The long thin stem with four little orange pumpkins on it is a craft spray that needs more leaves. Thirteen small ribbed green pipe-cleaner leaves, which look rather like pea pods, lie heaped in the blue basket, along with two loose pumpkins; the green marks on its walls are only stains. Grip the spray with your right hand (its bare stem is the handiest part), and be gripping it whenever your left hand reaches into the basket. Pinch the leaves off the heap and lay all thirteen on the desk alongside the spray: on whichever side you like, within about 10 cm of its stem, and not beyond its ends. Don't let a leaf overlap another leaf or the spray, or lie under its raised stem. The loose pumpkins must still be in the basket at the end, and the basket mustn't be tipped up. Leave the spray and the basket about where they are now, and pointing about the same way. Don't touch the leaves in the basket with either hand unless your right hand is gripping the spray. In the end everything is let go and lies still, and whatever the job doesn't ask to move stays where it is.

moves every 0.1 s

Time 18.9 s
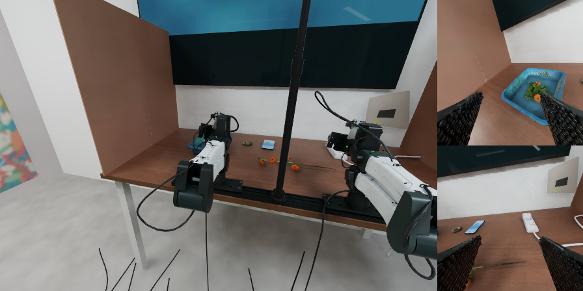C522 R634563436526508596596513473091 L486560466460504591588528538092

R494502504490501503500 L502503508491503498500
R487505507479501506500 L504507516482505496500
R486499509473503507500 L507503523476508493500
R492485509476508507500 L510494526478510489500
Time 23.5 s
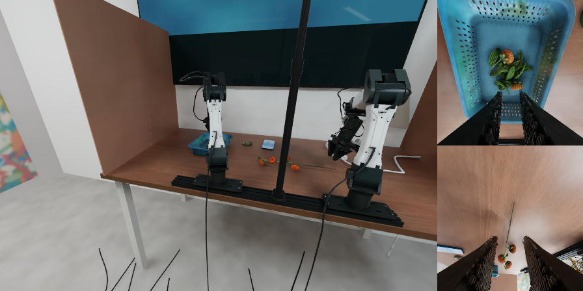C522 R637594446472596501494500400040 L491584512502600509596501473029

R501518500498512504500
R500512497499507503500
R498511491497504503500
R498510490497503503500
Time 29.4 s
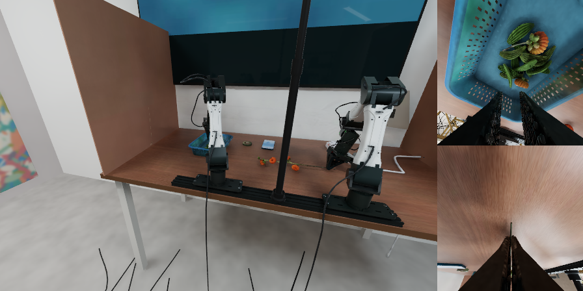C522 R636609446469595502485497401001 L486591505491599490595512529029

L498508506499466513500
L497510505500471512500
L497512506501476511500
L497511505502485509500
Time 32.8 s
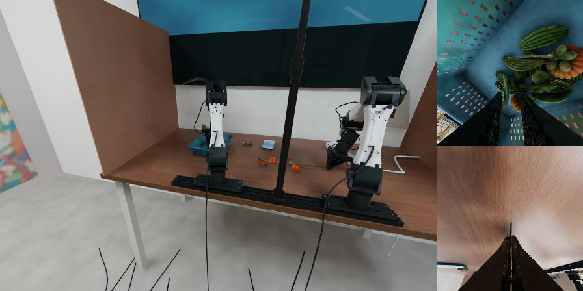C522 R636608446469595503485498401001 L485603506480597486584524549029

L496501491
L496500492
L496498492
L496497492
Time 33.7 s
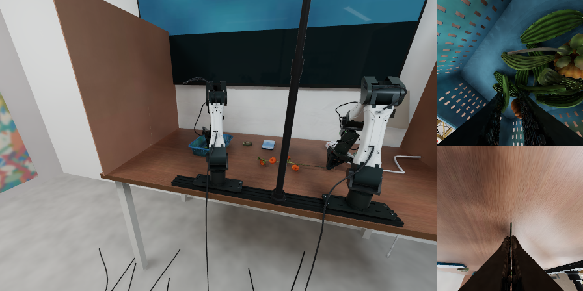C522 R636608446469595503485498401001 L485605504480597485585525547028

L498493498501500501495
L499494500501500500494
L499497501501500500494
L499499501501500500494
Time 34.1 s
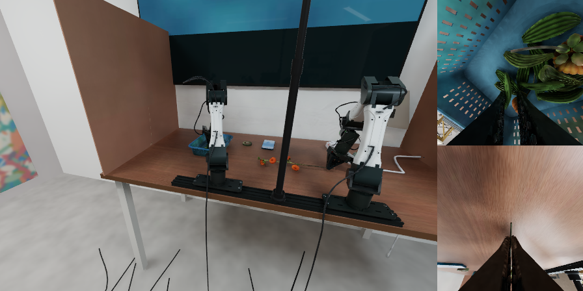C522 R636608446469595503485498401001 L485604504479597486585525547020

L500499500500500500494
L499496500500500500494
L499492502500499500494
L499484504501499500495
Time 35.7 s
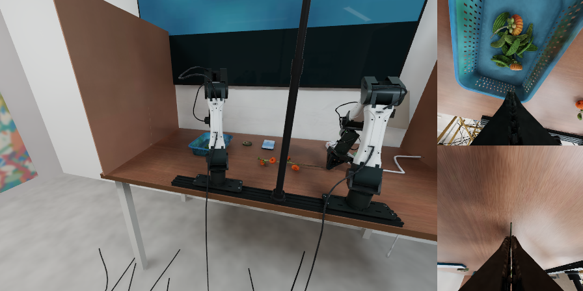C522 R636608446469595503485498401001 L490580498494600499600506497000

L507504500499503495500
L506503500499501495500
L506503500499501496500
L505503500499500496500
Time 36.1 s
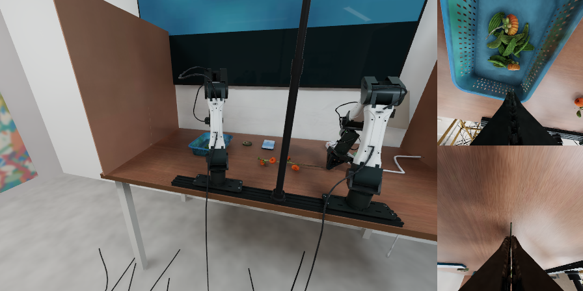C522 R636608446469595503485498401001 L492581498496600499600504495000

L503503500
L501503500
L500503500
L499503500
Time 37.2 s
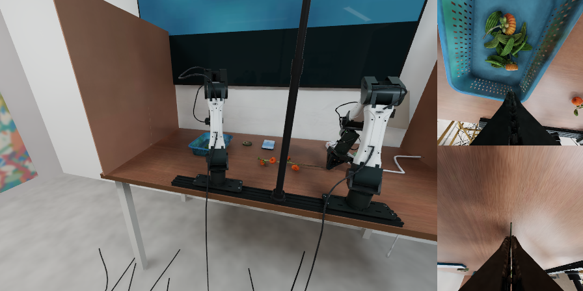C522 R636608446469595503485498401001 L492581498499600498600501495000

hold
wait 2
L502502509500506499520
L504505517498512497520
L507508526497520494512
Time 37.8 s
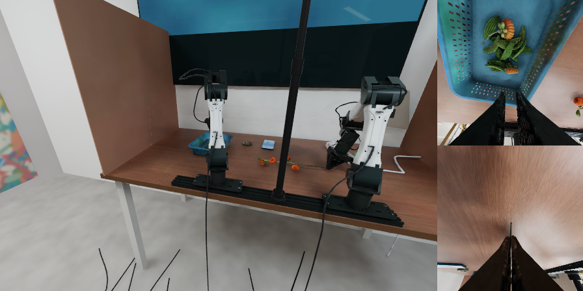C522 R636608446469595503485498401001 L492583501500600496599500489019

L511510529497525491500
L513512531498528489500
L514514531498530488500
L515519527499530488500
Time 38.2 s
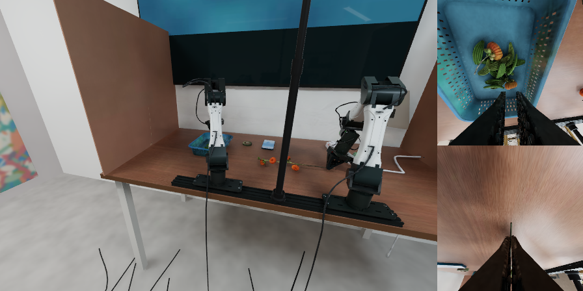C522 R636608446469595503485498401001 L495588511507599491593490465019

L515522523500530487500
L514522513500524489500
L513520508501518491500
L511514503501511494500
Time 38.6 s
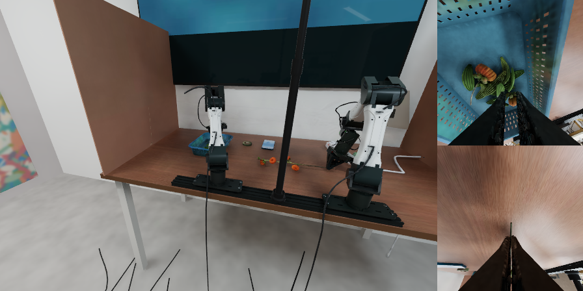C522 R636608446469595503485498401001 L498596515514598486582481446019

L509510502502507496500
L508507500500504497500
L508506496499503497500
L507505496498502498500
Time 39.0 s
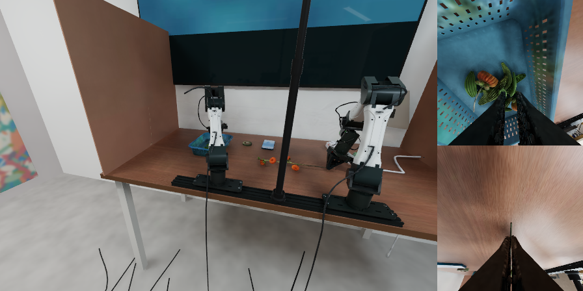C522 R636608446469595503485498401001 L498597516515598488580481443019

L507505495498502498500
L507504496
L507504496
L506504496
L504503497
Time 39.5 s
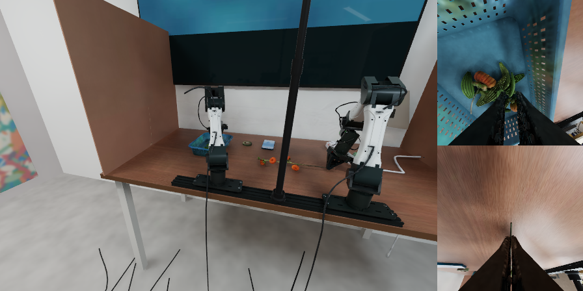C522 R636608446469595503485498401001 L499598515516598487579480442019

L502502498
L502502499
hold
hold
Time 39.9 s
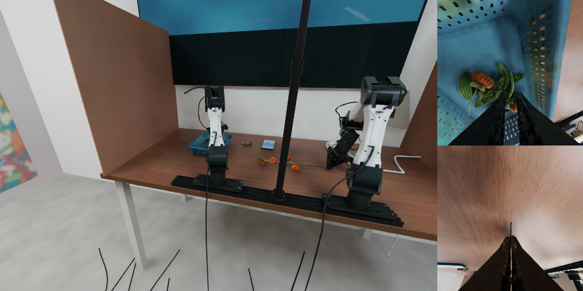C522 R636608446469595503485498401001 L499598515516598487579479442019

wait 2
L502501498504501505500
L503503497508503510500
L503496494511504515500
L500482496514503519500
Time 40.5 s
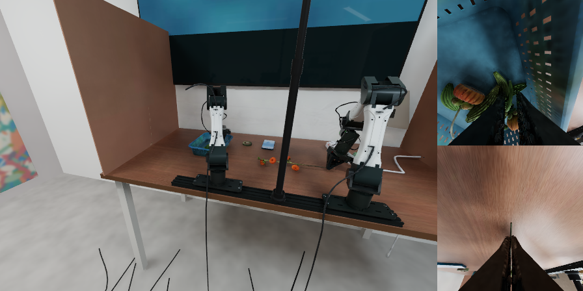C522 R636608446469595503485498401001 L502605513510599491577487437019

L494482499511501515500
L491484501508499511500
L489488504506497507500
L489489504505497506500
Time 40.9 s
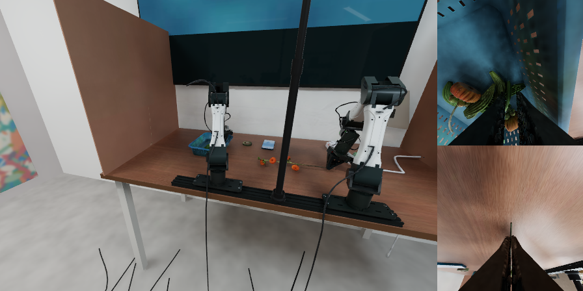C522 R636608446469595503485498401001 L503605512503600496576495435019

L490491504505497505500
L490493504504498505500
L490493504504498505500
L490492504504498505500
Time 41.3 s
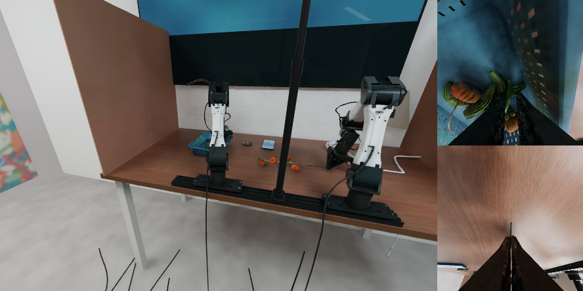C522 R636608446469595503485498401001 L503605512503600496576495435019

L490492504504498505500
L490492504503498505500
L490492504503498505500
L490492504503498505500
L490492504503498505495
L490492504503498505495
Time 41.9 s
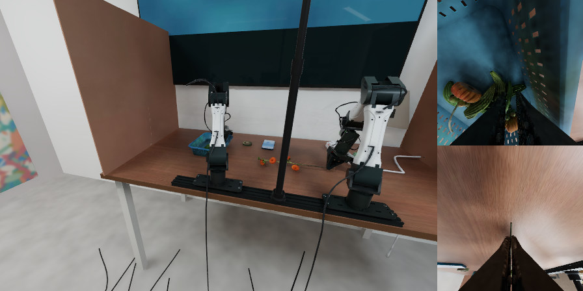C522 R636608446469595503485498401001 L503605512503600497576496435016

L491493504503498505494
L492493503503498504494
L493493502503498503495
L496493501502499502495
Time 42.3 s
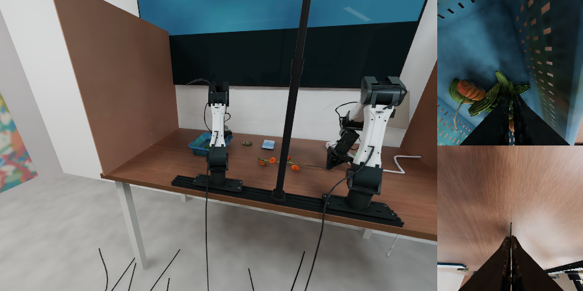C522 R636608446469595503485498401001 L501605513499600498577500436008

L496490503501499501495
L495487506501500500495
L495478509502500499495
L495471513504500498495
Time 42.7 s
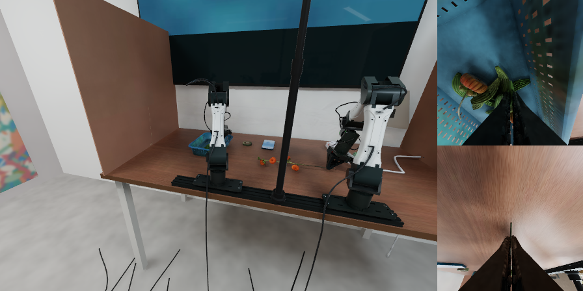C522 R636608446469595503485498401001 L500603512497600496577500436007

L495464512504497498507
L495458511504494498500
L497452508506484498500
L499449505507476498500
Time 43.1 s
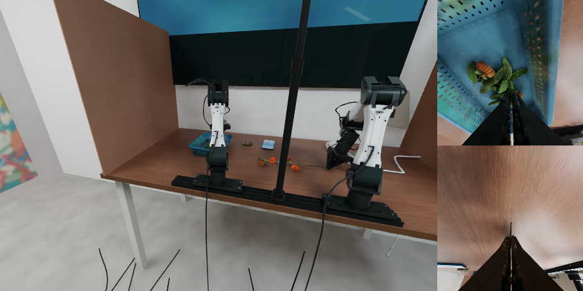C522 R636608446469595503485498401001 L499593512497600495582500442007

L507456492506469498500
L514466483506466499500
L518479476504468498500
L520490474501471498500
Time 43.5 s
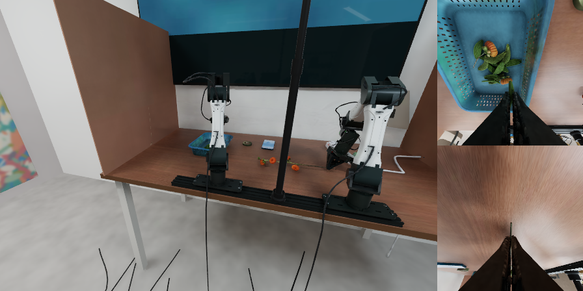C522 R636608446469595503485498401001 L500582506496600499596503471007

L516497485500480498500
L510499494500488498500
L507499500501494498500
L506498500501498498500
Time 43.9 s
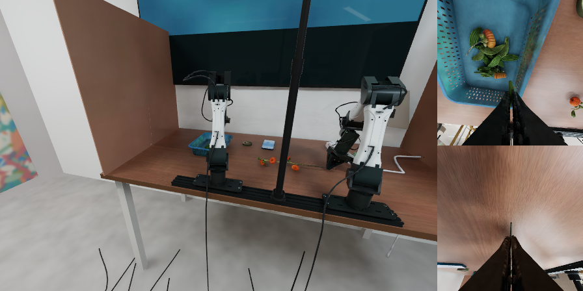C522 R636608446469595503485498401001 L502582503496600497599503484007

L506498500
L506497501
L506498501
L505498501
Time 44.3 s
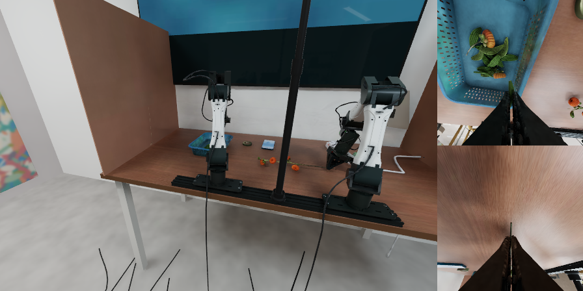C522 R636608446469595503485498401001 L502582503496600498599503484007

L503499501
L502499500
L502499500
hold
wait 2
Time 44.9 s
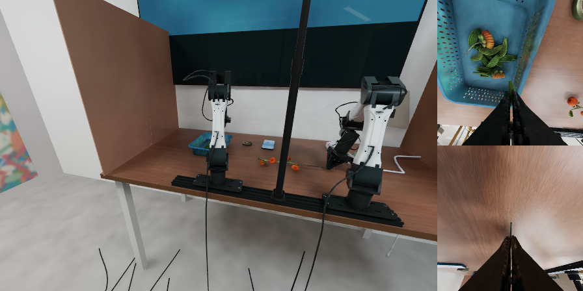C522 R636608446469595503485498401001 L503582503497600498599503484007

hold
hold
L507501491
L513501481501500500500
L524501464
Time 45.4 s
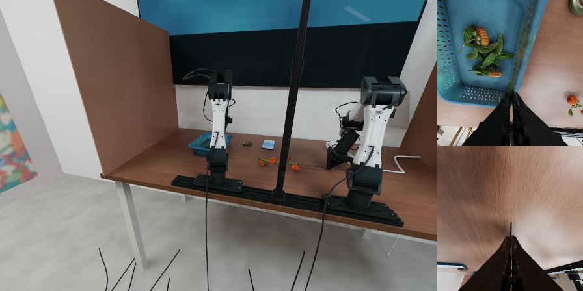C522 R636608446469595503485498401001 L506582499497600499598503482007

L530501454501499499500
L537502444
L540503439501496499500
L541504436501495500500
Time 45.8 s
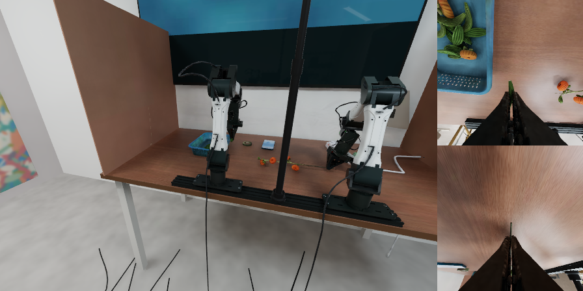C522 R636608446469595503485498401001 L520581480498600502598502479007

L541505436500494500500
L540505437500493500500
L539507437500492501500
L539507439501491501500
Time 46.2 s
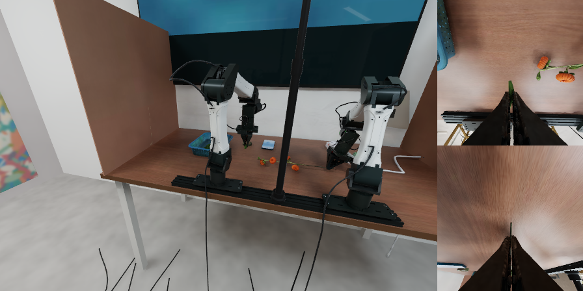C522 R636608446469595503485498401001 L536582457500600504597501475007

L539508442501490501500
L537510455501489501500
L535512467501489502500
L527513482502489503500
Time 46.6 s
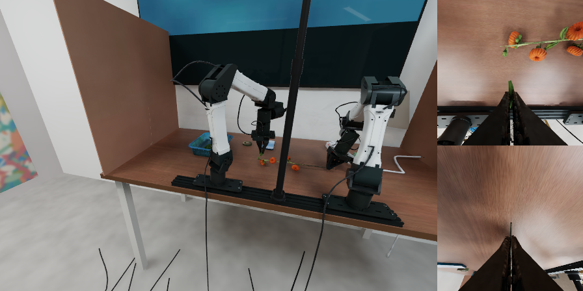C522 R636608446469595503485498401001 L551583441503600505597498477007

L521515491501490505500
L512511501502492505500
L506505506503494504500
L504501510504496503500
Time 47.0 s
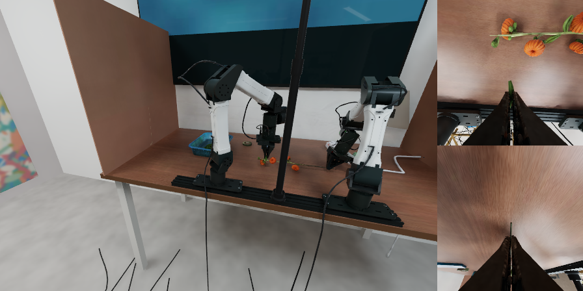C522 R636608446469595503485498401001 L554586437501600503598500482007

L504500510504497503500
L503501510503498503500
L503501509503498503500
L501502507502499503500
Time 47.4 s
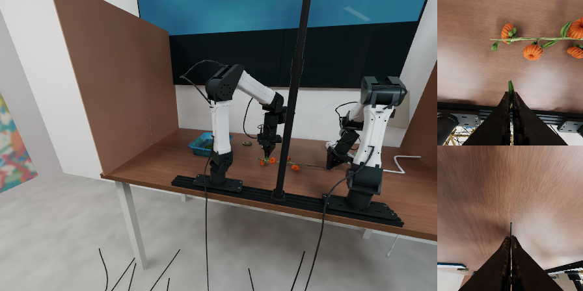C522 R636608446469595503485498401001 L555586439499600505599502484007

L500501505
L499500503
hold
hold
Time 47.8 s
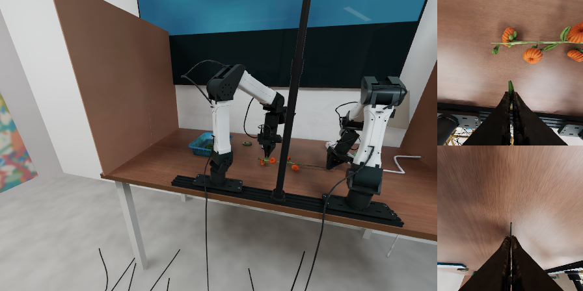C522 R636608446469595503485498401001 L555586440498600506599503484007

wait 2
L496509500498499500500
L492518501497498500500
L488531499494497501500
L482542496491496503500
L484542493491497503500
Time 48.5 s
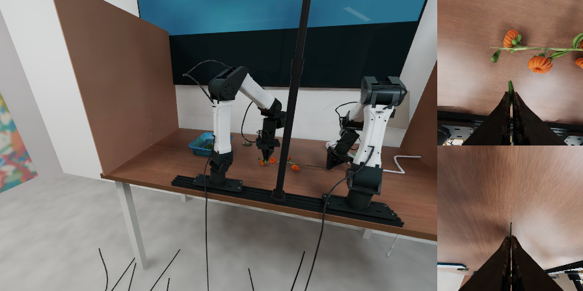C522 R636608446469595503485498401001 L554594443499600505599501488007

L486538491492499503500
L489531490493500502500
L489528490494501502500
L490521491495501501500
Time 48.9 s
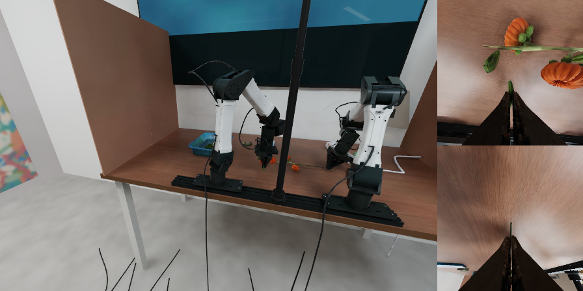C522 R636608446469595503485498401001 L554603442498600503599502489007

L490517491495500502500
L491512491495500502500
L491510491495500501500
L491508492496500501500
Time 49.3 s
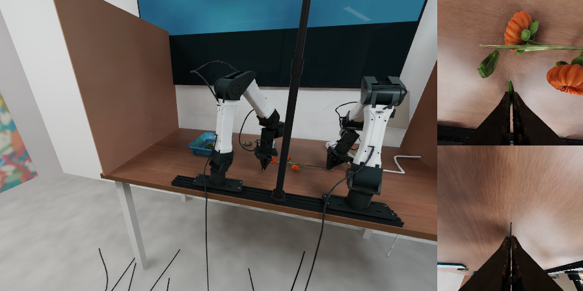C522 R636608446469595503485498401001 L553604442498600503599502489007

L491508492496500501500
L491508492496500501522
L491508492496500501522
L493506493496500501513
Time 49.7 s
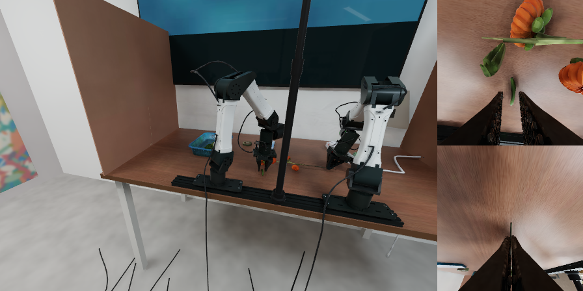C522 R636608446469595503485498401001 L552606441497600501599503489028

L498503496
L499501498
L499501499
hold
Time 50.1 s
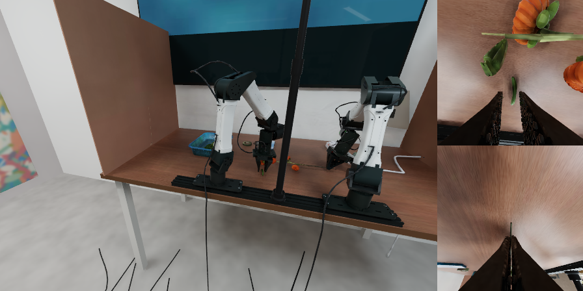C522 R636608446469595503485498401001 L551606441497600499599503489028

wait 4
L500495500
L500489500
L501475501
L505461503502500497500
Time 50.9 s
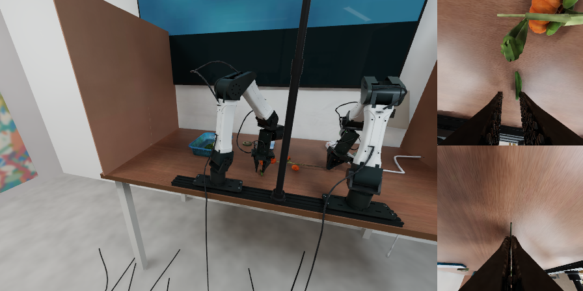C522 R636608446469595503485498401001 L548605438491599496599509489028

L507443516504504493500
L504433526505508490500
L489445543506513490500
L476460555506517490500
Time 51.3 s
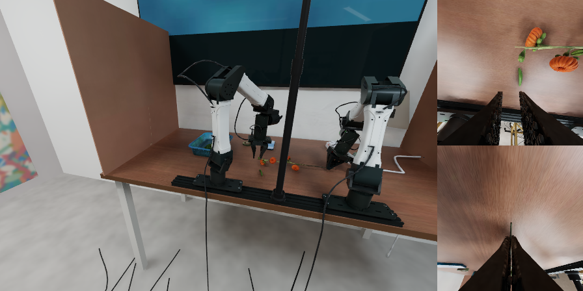C522 R636608446469595503485498401001 L544589447496600496599504486028

L465476561505520493500
L462483562505523494500
L461487563505525494500
L460491563504526495500
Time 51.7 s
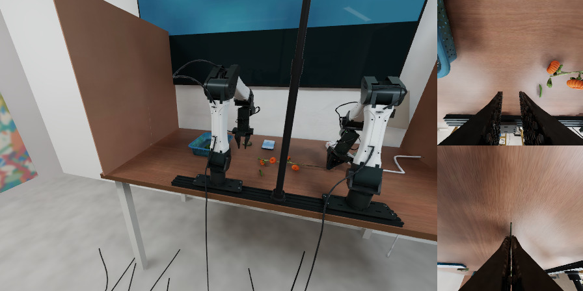C522 R636608446469595503485498401001 L528586466500600499597500475028

L460492563504527496500
L461491564505527496500
L460491565506526495500
L459491565505525496500
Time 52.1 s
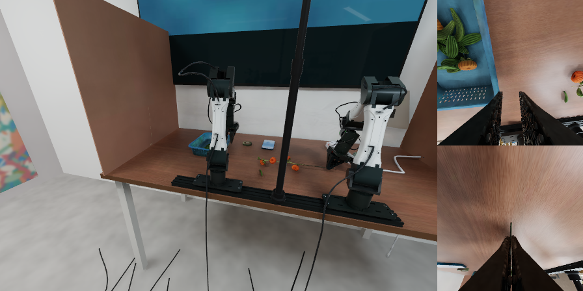C522 R636608446469595503485498401001 L511586487503600500590497457028

L459491564505524496500
L459491565506524496500
L459492564506523496500
L459492564507522496500
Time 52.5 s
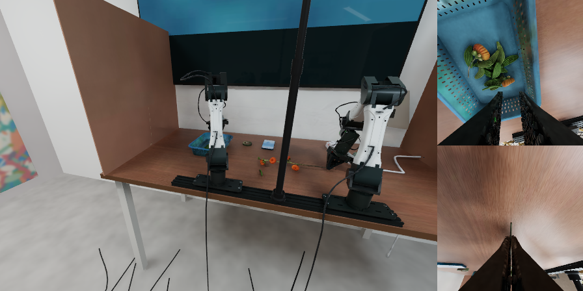C522 R636608446469595503485498401001 L495586506507600500581495442028

L464497560507521496500
L468501555507519497500
L479512544507516497500
L487520535508513498500
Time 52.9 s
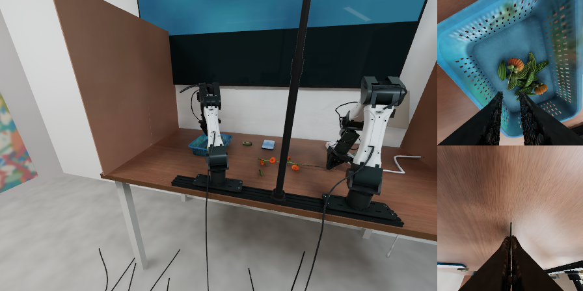C522 R636608446469595503485498401001 L484591521509600502571495430028

L496523523505509498500
L501521517503506498500
L503514513502504498500
L504508511503502498500
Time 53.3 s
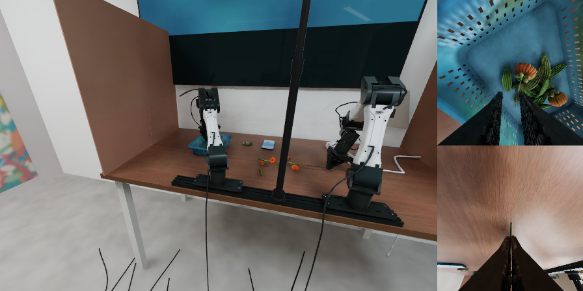C522 R636608446469595503485498401001 L483600524510599501567493426028

L504500511504501499500
L504497509504501499500
L504496507503501499500
L504496506
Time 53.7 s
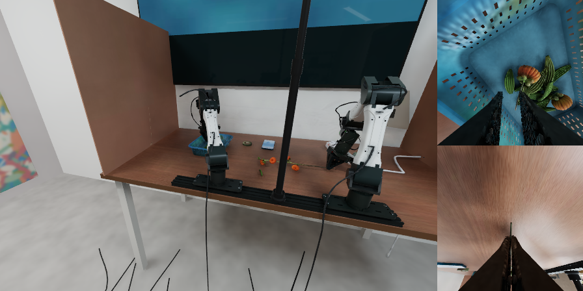C522 R636608446469595503485498401001 L483600525510599502566495425028

L504496505
L504496505
L504496505
L504497504
L502497504
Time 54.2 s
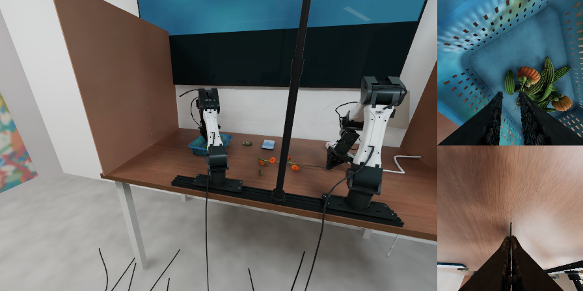C522 R636608446469595503485498401001 L483600525511599503566495425028

L501497503
L500497503
L500497502
L500498501
